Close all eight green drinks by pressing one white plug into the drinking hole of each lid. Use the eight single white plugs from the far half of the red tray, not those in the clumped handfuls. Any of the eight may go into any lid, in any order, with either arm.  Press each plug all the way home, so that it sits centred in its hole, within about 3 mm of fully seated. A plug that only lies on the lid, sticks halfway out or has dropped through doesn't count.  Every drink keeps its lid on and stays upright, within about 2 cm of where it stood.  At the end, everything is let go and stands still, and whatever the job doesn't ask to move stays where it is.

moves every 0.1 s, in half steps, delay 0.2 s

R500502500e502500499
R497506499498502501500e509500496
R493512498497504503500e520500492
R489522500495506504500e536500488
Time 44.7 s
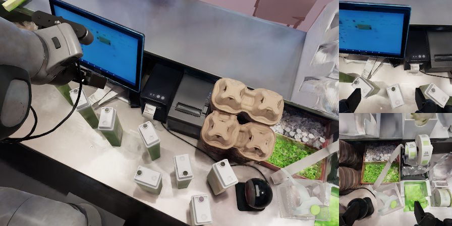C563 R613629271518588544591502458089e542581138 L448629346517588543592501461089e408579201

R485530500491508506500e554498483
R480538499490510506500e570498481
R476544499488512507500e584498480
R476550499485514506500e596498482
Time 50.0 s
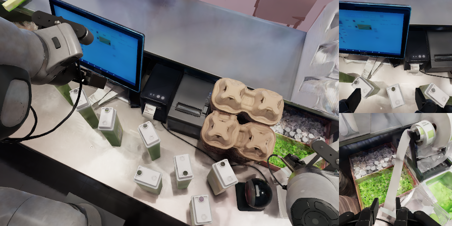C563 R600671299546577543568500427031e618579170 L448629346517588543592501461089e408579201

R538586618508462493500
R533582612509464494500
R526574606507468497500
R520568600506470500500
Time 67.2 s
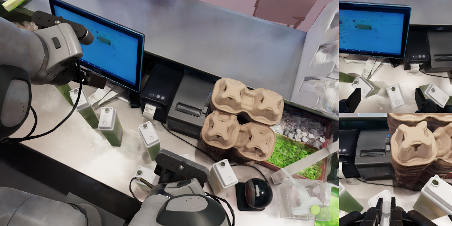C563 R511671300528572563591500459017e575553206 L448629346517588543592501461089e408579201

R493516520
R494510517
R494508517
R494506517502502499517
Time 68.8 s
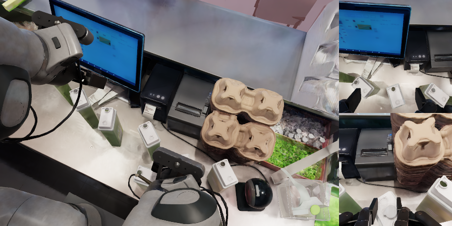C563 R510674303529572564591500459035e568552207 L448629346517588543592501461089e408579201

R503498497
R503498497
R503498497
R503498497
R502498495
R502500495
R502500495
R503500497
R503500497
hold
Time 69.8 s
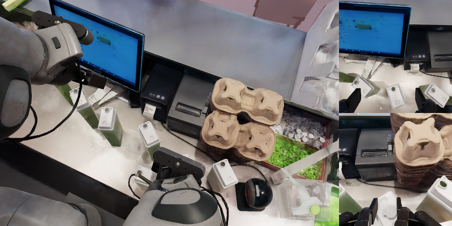C563 R510673303528572564591500459035e569552207 L448629346517588543592501461089e408579201

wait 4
R503492501
R503484501 L500500500499500496500
R501468502
R500456500
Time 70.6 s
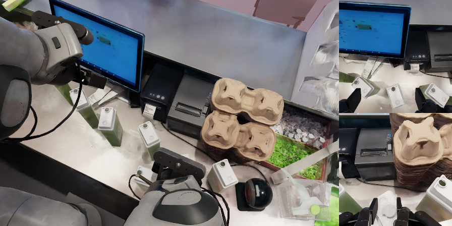C563 R511673302529572563591500459035e570553207 L448629346517588543592501461089e408579201

R510448498499502498500
R521444498500504500500
R548452492498508501500
R571462485496514501500
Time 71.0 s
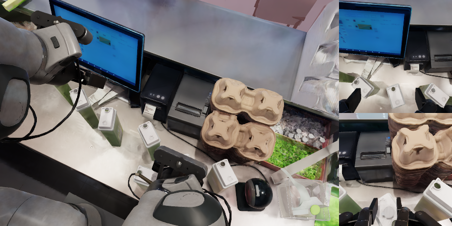C563 R512667302530572563590500457035e575553205 L447629346518588543592501461089e408579201

R602476475494520502500
R622484465493524503500
R645488458491528506500
R658490453492530507500
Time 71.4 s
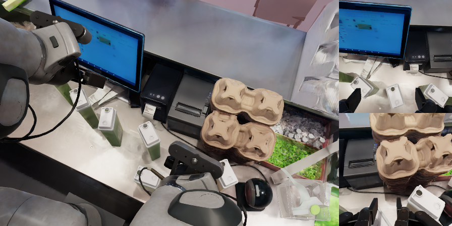C563 R525663300536573559585500448035e586555200 L448629346518588543592500461089e408579201

R669490449491532510500
R672490445491534510500
R673494449492532512500
R671500454492532514500
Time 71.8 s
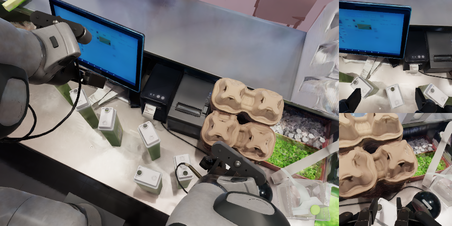C563 R550661294546575548574498433035e601561189 L448629346518588543592500461089e408579201

R664514474494524513500
R659524495497514510500
R647542530500500504500
R632558558503488501500
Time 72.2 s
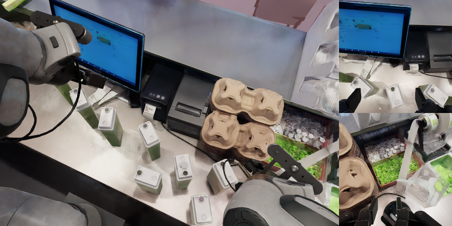C563 R576662289550578538562499421035e612571174 L448629346518588543592500461089e408579201

R609576586506474500500e512502521 L507502495498500501460
R596590602507464495500e506480560 L512506491498498501460
R574598613508456493500 L523512482496496501460
R561598618508452488500 L533518474495492504464
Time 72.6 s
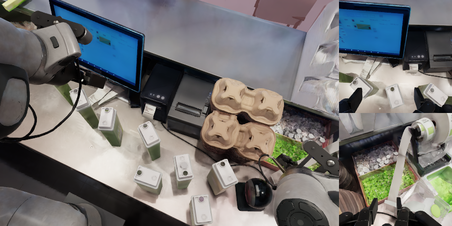C563 R595670298546577544568502426035e616576170 L448629346519589542592500460076e408579201

R543592616506452487500 L549528461493488505474
R533584612504454488500 L563536452491484506485
R527578608503456490500 L578546437488480507494
R526572604503458492500 L587552427486476508500
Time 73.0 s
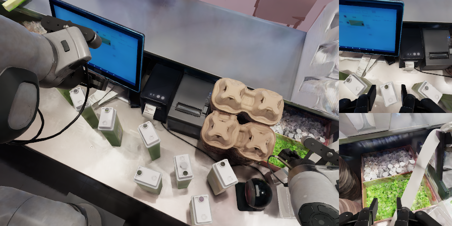C563 R602684311537574557583502444035e621577181 L455632342517590539592499462040e408579201

R525568596502460495500 L602562415484474508500
R524564589500460496500 L612568407482470509500
R519556581499462496500 L621576403480468510500
R517552575499464498500 L625580402480468508500
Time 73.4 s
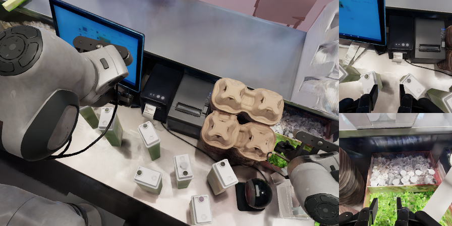C563 R604694323527572563591501459035e627581195 L471639330512594532595498470040e408578202

R514548568500466500500 L627578403478468509500
R511546562500470500500 L629576407477468507500
R509540555502474499500 L620572416479470506500
R507536551504476499500 L612570424479472506500
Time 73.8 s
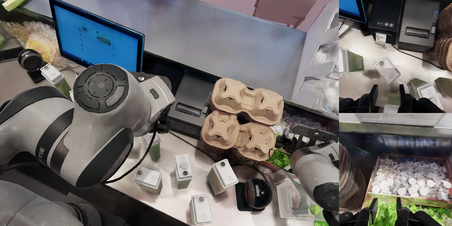C563 R606700332519573566596500472035e631587203 L490651314506597524598499483040e411574205

R505532545506480498500 L596564439483476505500
R505530541506482498500 L584558450484478504500
R506528536506484498500 L567552467490480502500
R505526535506486498500 L554548479494482500500
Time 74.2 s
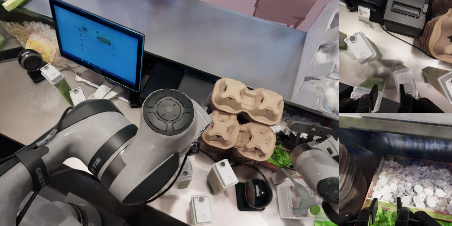C563 R606704337515572568598500479035e635593207 L505660302501599513600500492040e417567213

R505522530506488498500 L535546495498486501500
R505522528506488498500 L520542507500488500500
R506520526504490499500 L508536516503490501500
R507520523503490497500 L503532518504492500500
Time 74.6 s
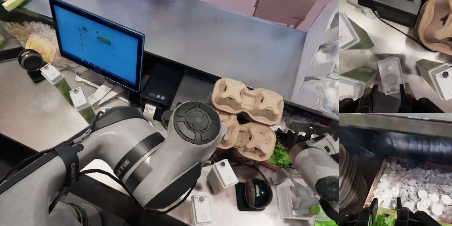C563 R606706340513570570598501481035e637598208 L511666296500600508600500496040e421562219

R506518521501490497500 L501528519506492500500
R506516521501490497500e507522517 L498524518506492500500
R507514517501492497500e505518513 L495520519507492502500
R506512515501492497500 L493516520507492502500e517508483
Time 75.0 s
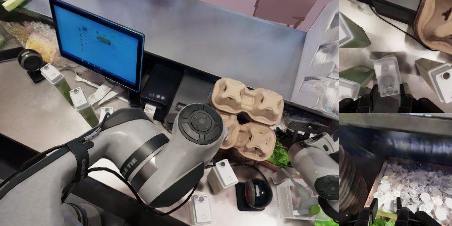C563 R606707342512570570598501482035e638600209 L512669296501600507600500496040e424561221

R506512510501492497500 L494512522509492501500e516510481
R508512510500492496500 L494510522509492501500
R510510509500494496500 L492506523509492501500
R509510507500494496500 L492506523508494499500
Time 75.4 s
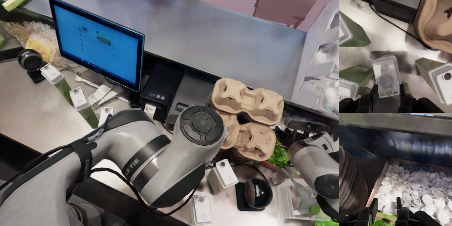C563 R606707342511570571598502483035e639602209 L512670296500600507600500497040e425561222

R507508508500494496500 L492504518508494499500
R502506506 L492502512506496500500
R500502504 L491500506
L494498502
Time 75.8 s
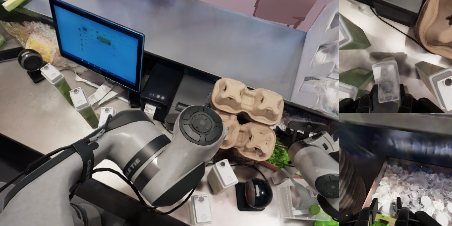C563 R607709343511570571599500485035e639602210 L512671299500600509600500499040e426561221

hold
hold
R503498497
R503500497
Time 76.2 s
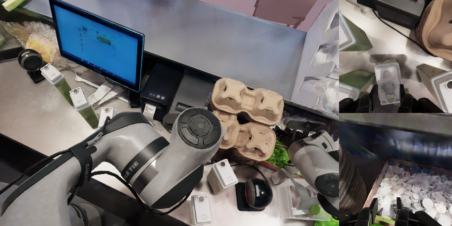C563 R607709344510569571599500486035e639602211 L511671299500599511600500500040e426562219

R503500497
R503498497
R503498497
R501498497
R501498497
R503498497
R503498497
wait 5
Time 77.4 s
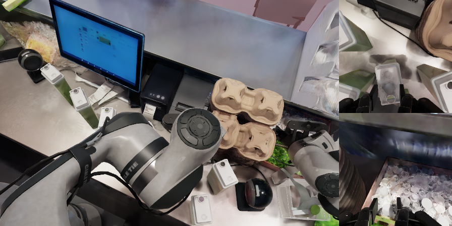C563 R607709344511569571599499486035e639602211 L511671299500599511600500500040e426562219

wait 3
R498506501
R498510505
R499514509
R499516513
R498516518 L501506502
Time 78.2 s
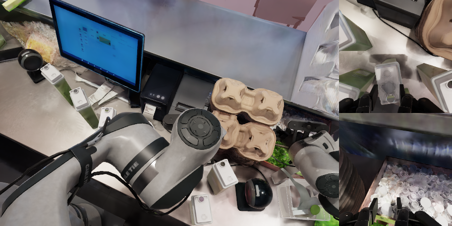C563 R608709343511570571599499486035e639602211 L511671299500599510600500499040e426562219

R495516521e511534511 L499512503
R494514517e511534506 L499518503
R492514514 L496524501
R494514511 L494524502
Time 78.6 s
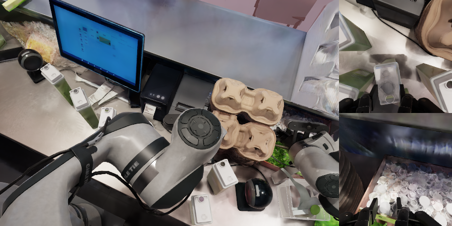C563 R608710343511570571599499486035e639602211 L512672299500599510600500499040e426562220

R492514507 L494524500
R491514506 L494518500
R493514505 L494512500
R493514505 L494508500
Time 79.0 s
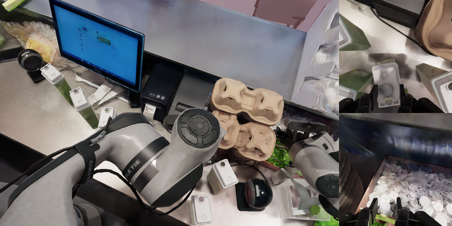C563 R608710343511570571599499486035e639602211 L512674299501600509600499499040e427561222

R493514505e516538492 L492506501
R493514505501500502466e516538492 L492506501503498501460
R493514505501500502466 L494504502503498501460
R493514505501500502468 L495500504503498501464
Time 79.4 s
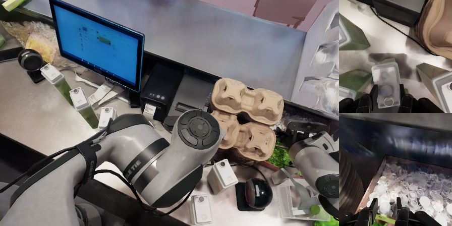C563 R608710343511570571599499486032e639603210 L512675298500600509600500499036e427561222

R498512505501502502478 L495498504503498501474
R499510503500502500483 L493498505501498502483
R499510503500502500483 L493498505501498502483
R500510500497502499483 L495498504501500502483
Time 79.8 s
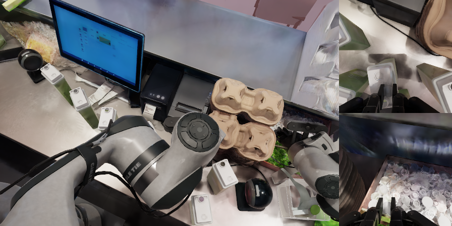C563 R607710344510569572599500486017e640606209 L512675298500600510600500499017e427561222

R500510500 L495498504
R500510500
R500510500
R500510500
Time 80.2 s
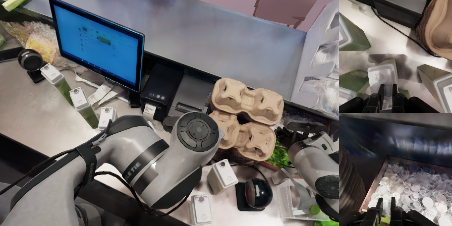C563 R607710344510569572599501486017e641607209 L511675299500599510600500500017e427561221

R500510500
R500510500
R500510500
R500510500
R500510500
R500510500
R500510500
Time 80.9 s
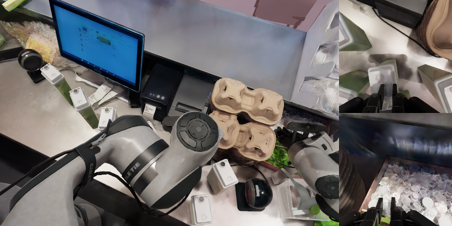C563 R607710344510569572599501486017e641607209 L511675299500599510600500500017e427561221

R500510500
R500506500
R500500500
R500500500497502499514
R500500500497502499512
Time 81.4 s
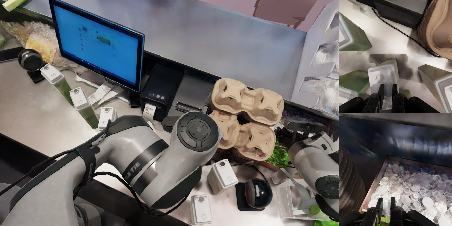C563 R607710344510569572599501486017e641607209 L511675299500599510600500499017e427561221

R500500500497502499512
R500500500497500499505
hold
hold
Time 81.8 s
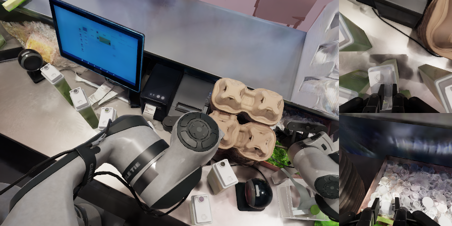C563 R607711344510569572599501486029e641607209 L511675299499599510600501499017e427561221

hold
hold
hold
hold
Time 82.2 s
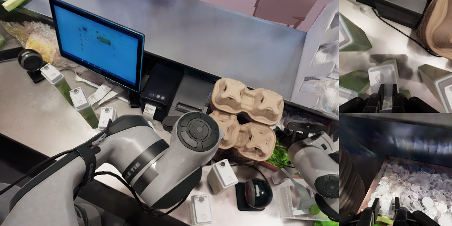C563 R607711344510569571599501486029e641607209 L511675299500599511600501499017e427561221

hold
R501502502
R500508504
R500506504
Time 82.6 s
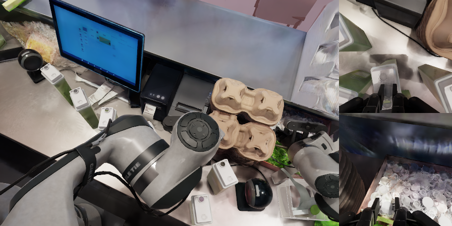C563 R607711344510569571599501486029e641607209 L511675299500599511600501499017e427561221

R501506504
R501506504
R503506503
R503506501
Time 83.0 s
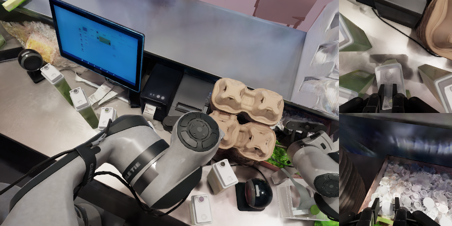C563 R607711344510569571599500486029e641607209 L511675299500599511600501499017e427561221

R503506501
R503506501
R503504501
R502504499
hold
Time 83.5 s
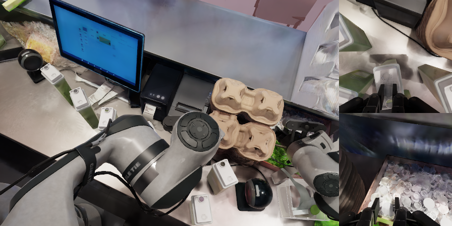C563 R607711344510570571599500486029e641607210 L511675299500599510600501499017e427561221

hold
hold
R501500497501500502471
R501500497501500502471
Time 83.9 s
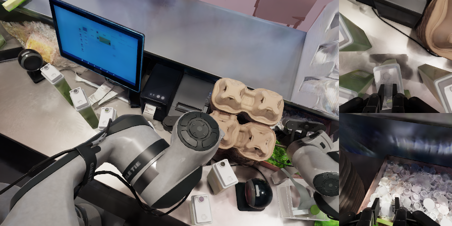C563 R607711345510570571599500486029e641608210 L511675299500599510600500499017e427561221

R499500498501500502474
R500498500501500502483
R500498500501500502483
R500498500501500502483
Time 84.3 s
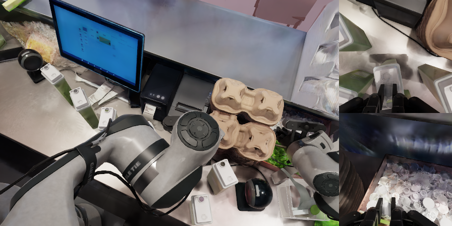C563 R607712344510570571599500486018e641608210 L511675299500599510600500499017e427561221

R500498500
R500498500
R500498500
R498498501
R498498501
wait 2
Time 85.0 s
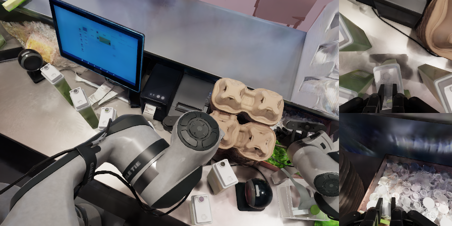C563 R607712344510570571599501486018e641607210 L511675299500599510600500499017e427561221

hold
R499490498 L509500501
R499482498 L516500502
R500470494502502499490 L520486503
R503460490 L523476504
R499444477506510498490 L515458505
R498432462507516497490 L505444502
R496420439509526496490 L482448514498490501490
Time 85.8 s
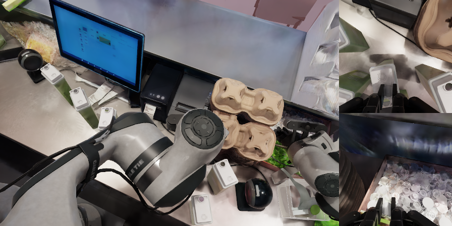C563 R607709343510569572599502485018e640604207 L514671300500600510600500498017e427561222

R496414420508536493490e484446405 L459458527496486501490
R493410406505542491490e474436401 L429470543494480500490
R490408399502544493490 L410480555492478501490
R491414396496546495490 L385486569489474500490
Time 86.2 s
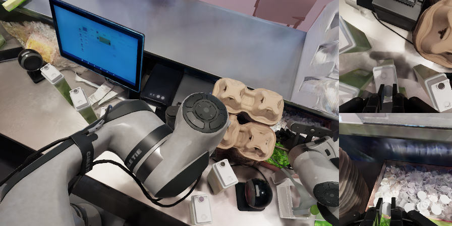C563 R605700336518567572596503473018e638599200 L511665303500600507600500504017e427561222

R493418395491544495490 L369492577487472499490
R496422396488544496490 L353494586484468498490
R498424396486544497490 L346496590483466496490
R494418386483546500490 L346498588483466494490
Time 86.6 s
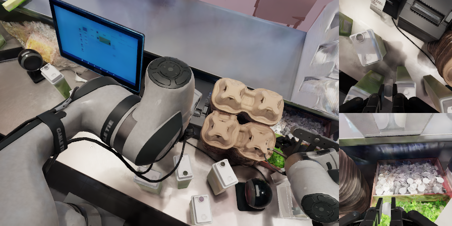C563 R601689323531569565589504454018e633590189 L494663315500600500598500519017e427561222

R489412378482548503490 L351500586483468494490
R466406369482548503490 L367504578483470494490
R449400363484548504490e461488412 L382506572483474494490
R425406375488540503490 L406508561484478493490
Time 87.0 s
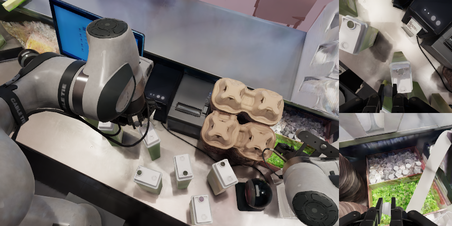C563 R597678309540576550576503435018e626582180 L470662330503600493592500538017e430559227

R411412389492532501490 L423506556484482493490
R392428418494520502490 L442508544487486494490
R374438442493514505490 L454508537489490494490
R357454475491506506490 L470512527491494495490
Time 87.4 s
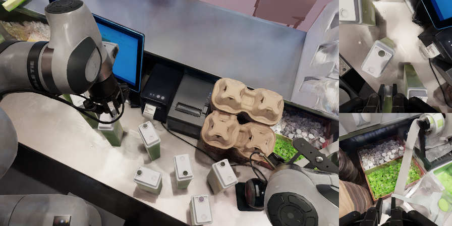C563 R582667294546580538564501423018e621577178 L456663339507599487586500550017e432556235

R349464499491500506490 L481516518494498496490
R359472519490498502490 L494520511
R371478531489496500490 L500520506
R389484535491496499490 L502520506
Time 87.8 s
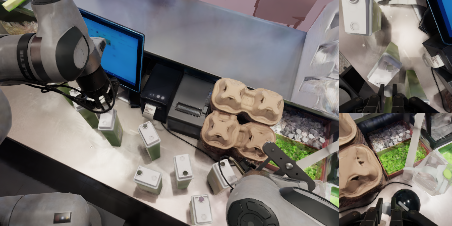C563 R558664290539585536564504423018e617572189 L451665342510598484584501554017e432554241

R402492536491496499490 L503518507
R424498532491498499490 L502514506
R437500527492500501490 L502510506
R457504521494500500490 L503508503
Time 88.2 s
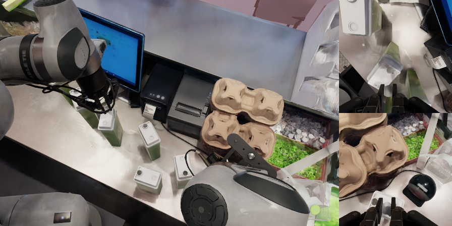C563 R541664294537586535566502425018e607564202 L451667342510598483584501554017e432554243

R472508515494500502490 L503506503
R486510508 L503506503
R494510502 L503506503
R497508499 L503506501
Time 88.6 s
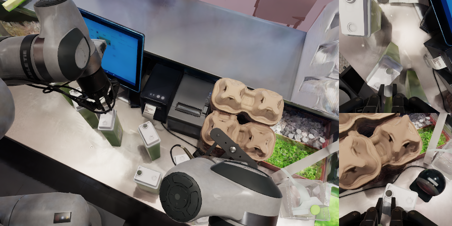C563 R535667297537586534567501426018e598560207 L451667342510598483585500553017e432553244

R497504499 L504506499
L503504497
R497496497 L503502497
R497492497
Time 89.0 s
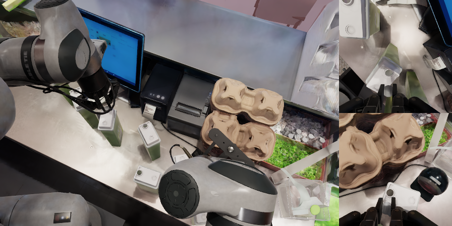C563 R535669298537587533566501425018e596559208 L451668343510598484585500552017e432553244

R499490496
R499490496
R499490496
R499490496
R499490496
R499492496
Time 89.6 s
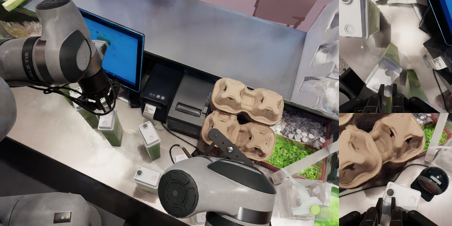C563 R535669298537587533566501425018e596559208 L451669342510598484585500552017e432553244

R500492496
R502494495
R503496497
R505496496
